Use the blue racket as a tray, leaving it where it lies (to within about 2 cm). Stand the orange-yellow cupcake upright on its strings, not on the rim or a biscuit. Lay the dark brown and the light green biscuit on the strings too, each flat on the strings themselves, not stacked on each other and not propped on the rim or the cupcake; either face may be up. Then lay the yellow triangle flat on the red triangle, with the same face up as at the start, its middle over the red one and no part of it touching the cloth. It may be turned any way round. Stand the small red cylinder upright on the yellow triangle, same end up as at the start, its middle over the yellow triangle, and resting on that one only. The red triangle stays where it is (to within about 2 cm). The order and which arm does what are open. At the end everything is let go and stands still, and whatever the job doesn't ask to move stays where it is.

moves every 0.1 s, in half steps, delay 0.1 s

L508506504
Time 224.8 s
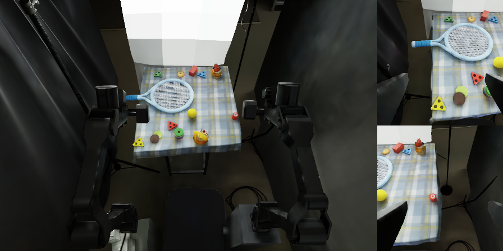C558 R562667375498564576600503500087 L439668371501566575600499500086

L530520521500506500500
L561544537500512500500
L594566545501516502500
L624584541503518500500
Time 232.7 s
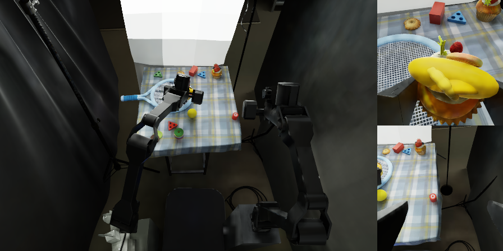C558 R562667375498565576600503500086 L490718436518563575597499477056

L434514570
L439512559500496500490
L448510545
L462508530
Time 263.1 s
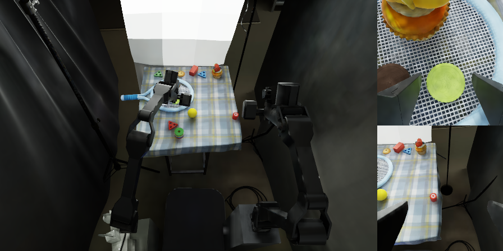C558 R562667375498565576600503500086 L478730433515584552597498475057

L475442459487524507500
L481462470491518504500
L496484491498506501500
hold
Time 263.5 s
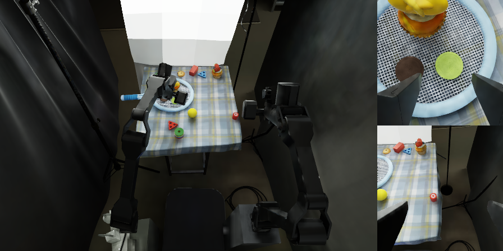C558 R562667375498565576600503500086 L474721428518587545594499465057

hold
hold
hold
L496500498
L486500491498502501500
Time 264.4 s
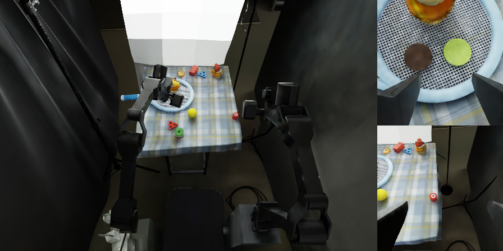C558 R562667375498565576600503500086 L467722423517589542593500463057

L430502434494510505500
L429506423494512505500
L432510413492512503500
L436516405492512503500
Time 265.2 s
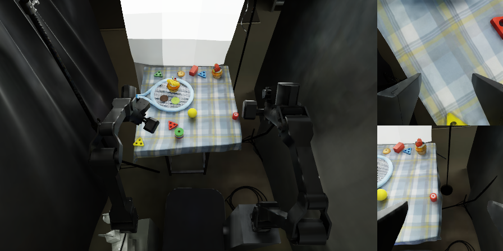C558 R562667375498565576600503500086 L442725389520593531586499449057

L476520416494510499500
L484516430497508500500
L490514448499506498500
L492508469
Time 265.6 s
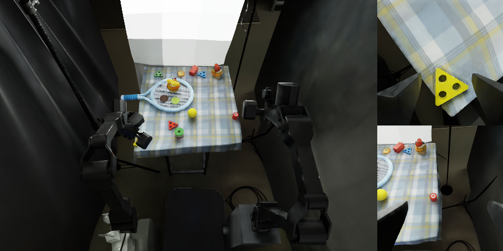C558 R562667375498565576600503500086 L438728373522594527583497444057

L499502488
hold
hold
hold
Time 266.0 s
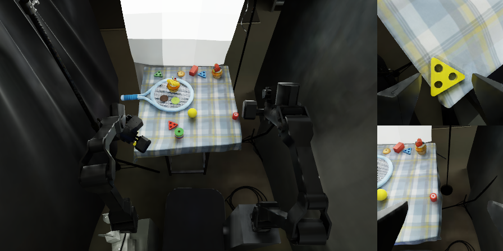C558 R562667375498565576600503500086 L437729371523594527582496443057

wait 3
L500504500
L500506500
L500508500
L502510499
L502510499
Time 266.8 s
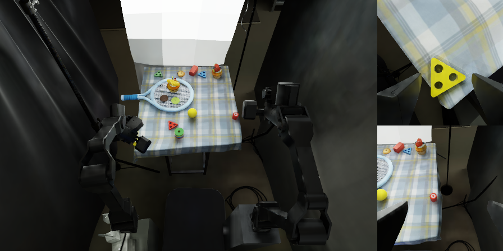C558 R562667375498565576600503500086 L437730371523593528582497443057

L502510499
L500510500
L502510499
L500510497
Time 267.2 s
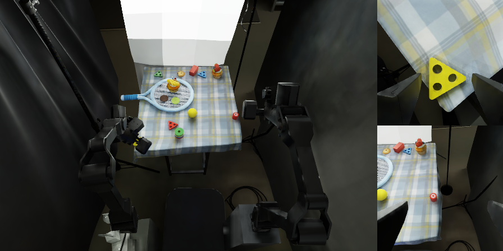C558 R562667375498565576600503500086 L438732371523593528582497443057

L500510497
L502508499
L500506500
hold
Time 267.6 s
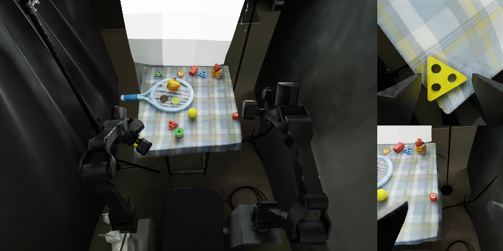C558 R562667375498565576600503500086 L438733370523593528582497443057

hold
hold
hold
L502500499500500500472
L502500499500500500472
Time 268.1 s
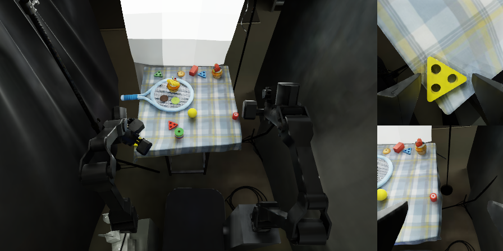C558 R562667375498565576600503500086 L438734370523593527582497443050

L500500500500500500486
L500500500500500500489
hold
hold
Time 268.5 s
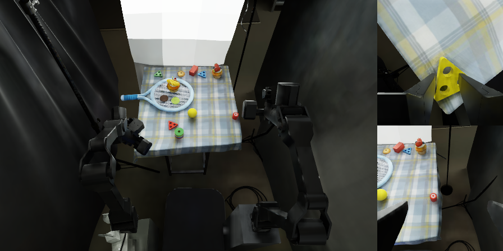C558 R562667375498565576600503500086 L438733370523593528582497443027

hold
hold
hold
L500484500
L500468500
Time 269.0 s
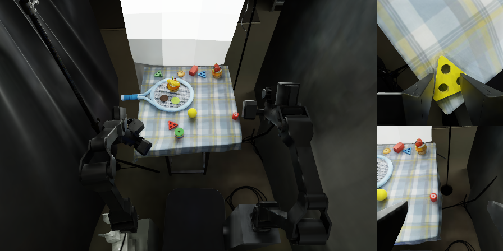C558 R562667375498565576600503500086 L438733370523593527582496443029

L519450516501486502500
L538442529501472502500
L531462522500480500500
L509486509500494500500
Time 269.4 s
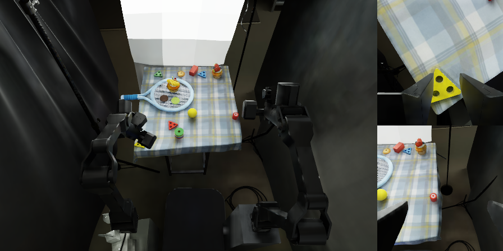C558 R562667375498565576600503500086 L443725373519594529588497452029

hold
hold
hold
hold
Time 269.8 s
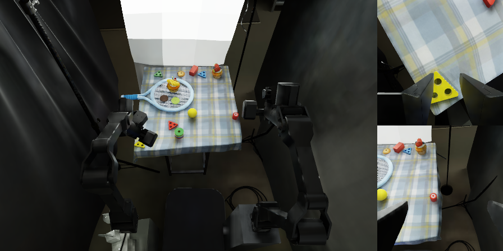C558 R562667375498565576600503500086 L443724374519594529588497453029

L495502496500484500531
L491506494502470499531
L490510493502462499518
L493510493500464500500
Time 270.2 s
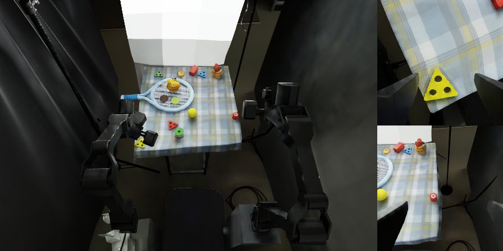C558 R562667375498565576600503500086 L442725373514594532594497465061

L495504496500478500500
L495504496500482500500
L494504495501478502500
L494506495500476500500
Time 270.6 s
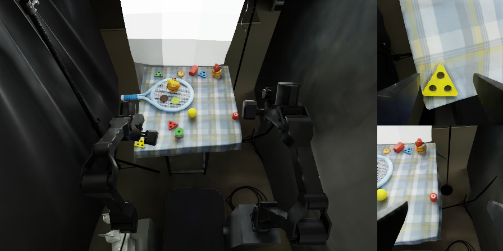C558 R562667375498565576600503500086 L441726372508594533598498482060

L494504495500478500500
L495504496500480500500
L494506495500478500500
L495504496500484500500
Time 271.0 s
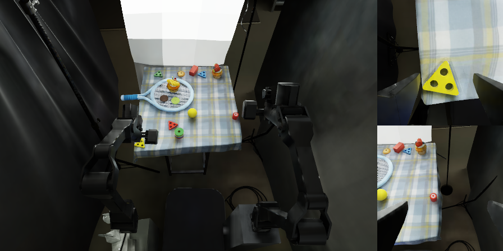C558 R562667375498565576600503500086 L439727371502594534600499498060

L495504496500484500500
L495504496503482500500
L494504495502478499500
L496502498500484500500
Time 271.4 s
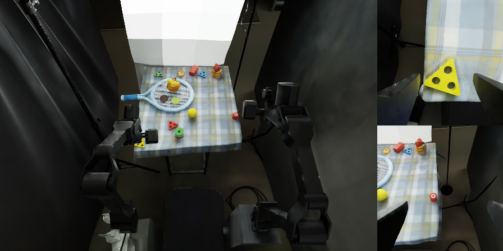C558 R562667375498565576600503500086 L438728370497594534599499510060

L498504497500484500500
L495504496500480500500
L494506495500478500500
L495504496500484500500
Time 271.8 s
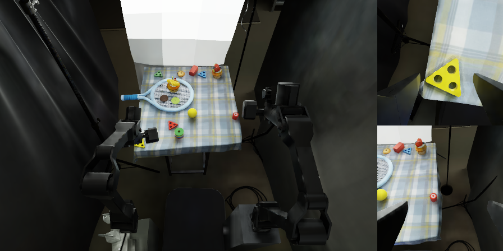C558 R562667375498565576600503500086 L437729370493594534597499523060

L496502498500492500500
hold
hold
hold
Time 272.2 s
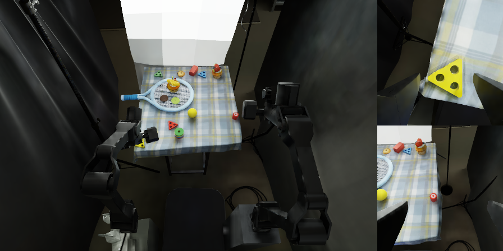C558 R562667375498565576600503500086 L437729369491594533596499528060

L502504499
L500506497
L499508496
L499508498
L499508498
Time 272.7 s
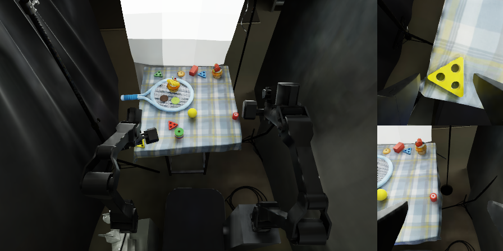C558 R562667375498565576600503500086 L437731369491594533596500528060

L499508498
L500510497
L500508497
L499506498
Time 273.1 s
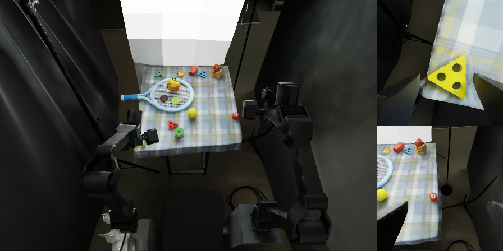C558 R562667375498565576600503500086 L437732369491594533596499528060

L499508498
L500510500
L500508500
L500506500
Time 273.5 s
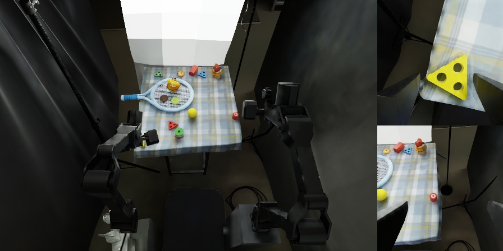C558 R562667375498565576600503500086 L437734369491594533596499528060

L499508498
L499510498
L499510498
L502508499
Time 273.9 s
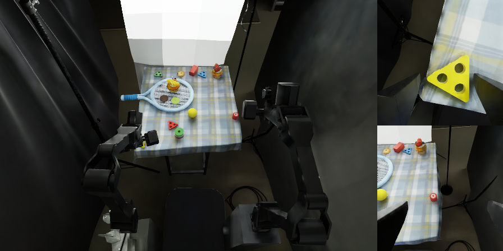C558 R562667375498565576600503500086 L437735369491594533596499528060

L500500500
L500500500
L500500500
hold
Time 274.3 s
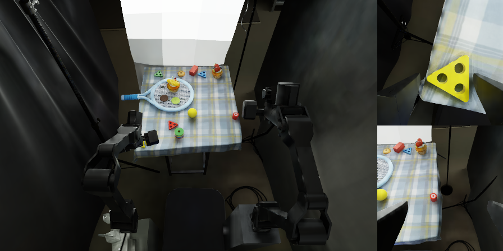C558 R562667375498565576600503500086 L437735369491594533596499528060

hold
L500498500500500500469
L500496500500500500469
L499498498500500500483
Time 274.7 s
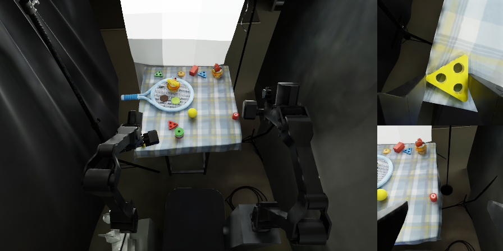C558 R562667375498565576600503500086 L437735369491594533596499528043

L500498500500500500489
L502484499500500500489
L500468500500500500489
L521450515502504499490
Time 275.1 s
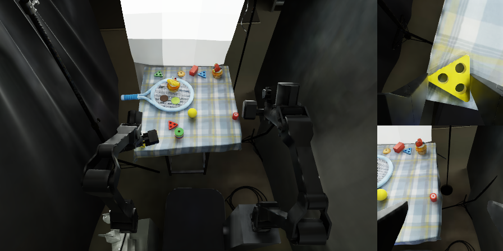C558 R562667375498565576600503500086 L437733369491594533596500528040

L538442529503508500490
L530462521501506502490
L509486506
hold
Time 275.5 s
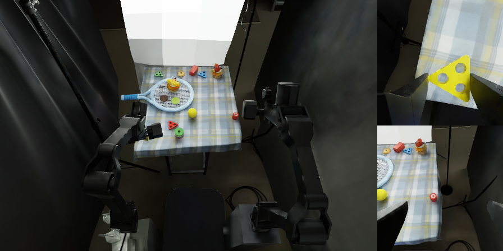C558 R562667375498565576600503500086 L442725372492594534597500525040

hold
hold
L506500508
L526498528499502498490
L550496552
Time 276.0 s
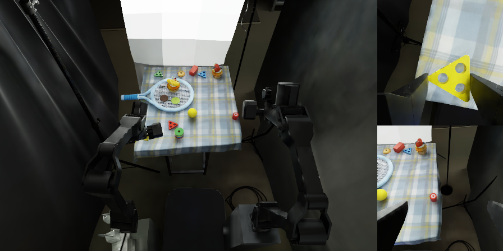C558 R562667375498565576600503500086 L443725374491594534597500525040

L575498569500504500490
L591504575500506500490
L600512570
L598514560500504500490
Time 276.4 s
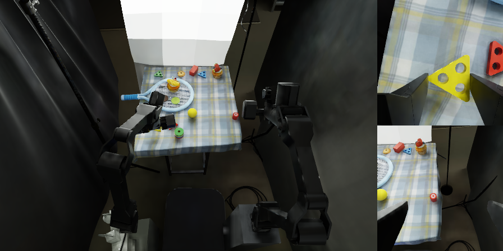C558 R562667375498565576600503500086 L458726387492594533598500522040

L580514543
L550510525
L520506510
L504502502
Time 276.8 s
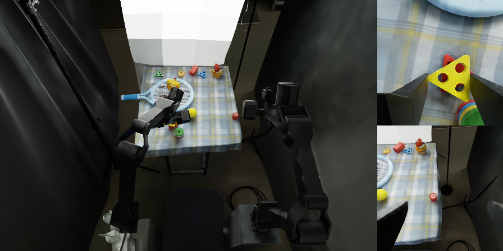C558 R562667375498565576600503500086 L472729394493594533598501520040

hold
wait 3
L502502499501502502490
L500506500
L500508500
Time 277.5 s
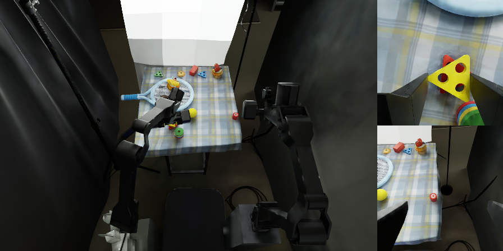C558 R562667375498565576600503500086 L472730395492594533598501520040

L503506500
L502510499
L500508500
L500508500
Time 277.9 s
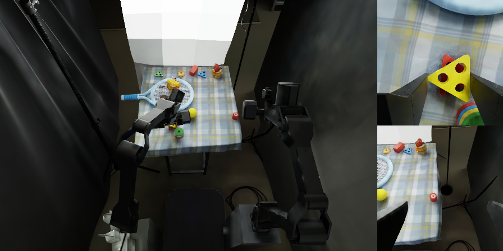C558 R562667375498565576600503500086 L472731395492594534598501520040

L500510500
L500512500
L500510500
L500510500
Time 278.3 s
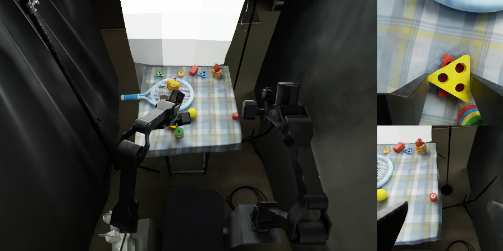C558 R562667375498565576600503500086 L472732395492594534598501520040

L500510500
L500500500
L500500500
hold
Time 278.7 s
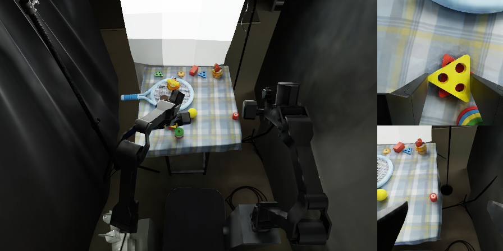C558 R562667375498565576600503500086 L472733395492594534598501520040

hold
hold
L500502500502500499518
L500502500500500500518
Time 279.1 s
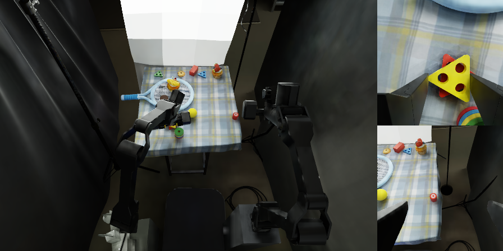C558 R562667375498565576600503500086 L472733395492594534598501520042

L499502498500500500513
hold
L500486497
L499468498
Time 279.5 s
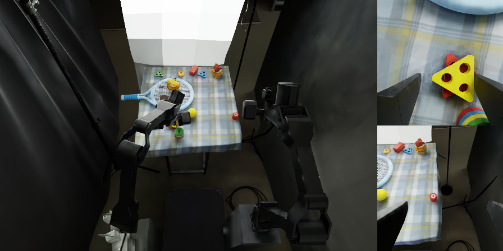C558 R562667375498565576600503500086 L472733395492593535598501520057

L522446506509512499500
L543434511518524497500
L561434513521530495500
L569436514521528495500
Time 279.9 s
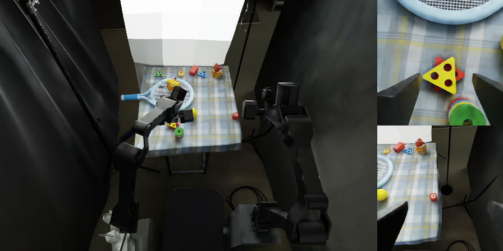C558 R562667375498565576600503500086 L477724396497591540600499510057

L543460511513516498500
L514484505506506498500
L498496501
hold
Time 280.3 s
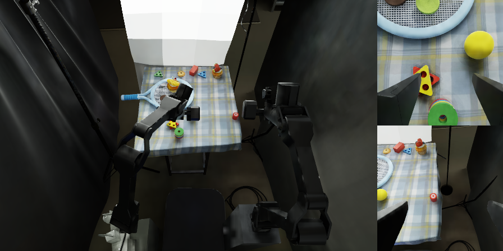C558 R562667375498565576600503500086 L484718397503588546600497499057

L503494500
L501494502
L500496503
L501496502
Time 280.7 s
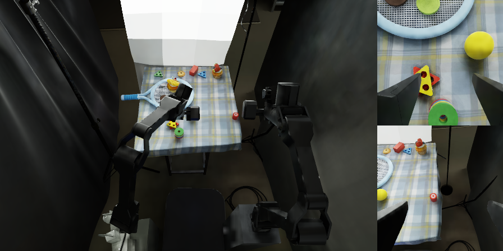C558 R562667375498565576600503500086 L484718397503588547600496499057

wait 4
L516500508503504500500
L556500529509514499500
L609502552518526497500
L660508564524540495500
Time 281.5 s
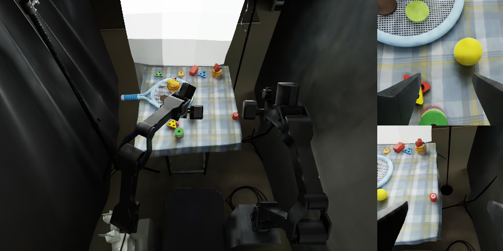C558 R562667375498565576600503500086 L491717401507586550600496493057

L695512558530546493500
L710516541531548492500
L706520519531546492500
L683520501530542493500
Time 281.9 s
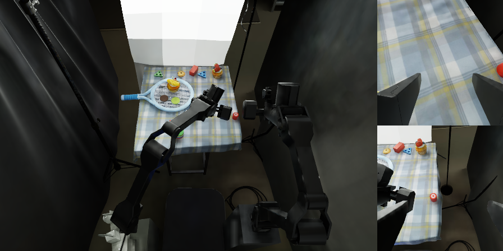C558 R562667375498565576600503500086 L530721411529574561592496462057

L643516490524534495500
L586512489515520497500
L535504497506506498500
L506502501
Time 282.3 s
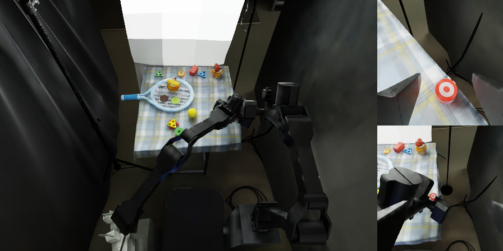C558 R562667375498565576600503500086 L555725409544564563582499443057

hold
hold
hold
hold
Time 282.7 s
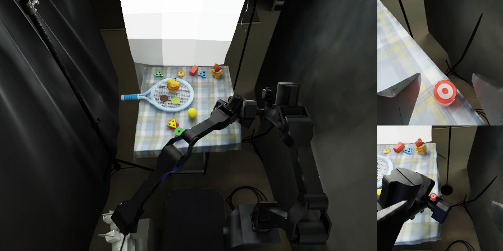C558 R562667375498565576600503500086 L555725410544564563582499443057

L498508501500500500494
L500512500500500500494
L498516501
L498516501
L498516501
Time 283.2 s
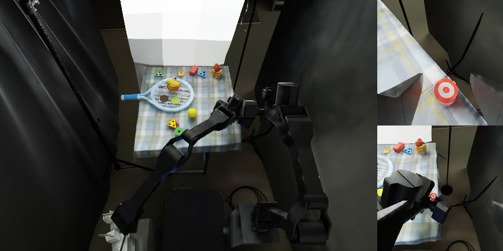C558 R562667375498565576600503500086 L555727410544564563582499443052

L500514500
L500510500
L500510500
L500510500
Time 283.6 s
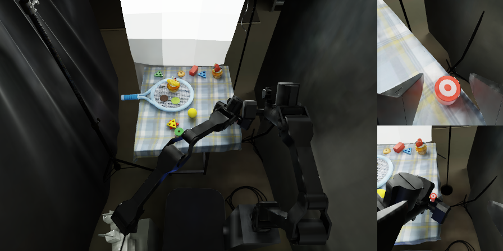C558 R562667375498565576600503500086 L554729410544564563582499443051

L500510500
L500512500
L500512500
L500512500
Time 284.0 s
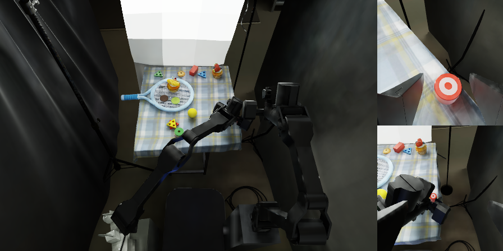C558 R562667375498565576600503500086 L554731410544564563582499443051

L500510500
L500510500
L500512500
L500508500
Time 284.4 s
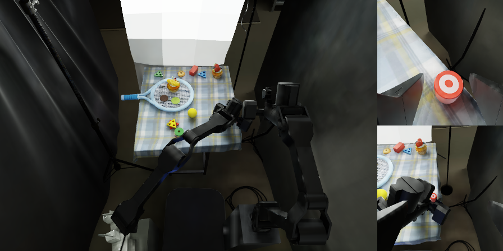C558 R562667375498565576600503500086 L554732410544564563582499443051

L499506498
hold
hold
hold
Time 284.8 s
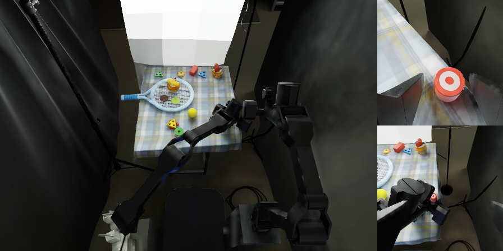C558 R562667375498565576600503500086 L554734410544564563582499443051

hold
hold
L500502500500502500460
L500502500500502500460
L500500503500500500475
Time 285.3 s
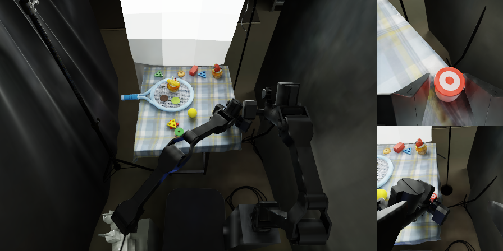C558 R562667375498565576600503500086 L554734410544564563582499443030

L501498502500500500489
L500500500500500500490
L500502500500500500490
L500486500
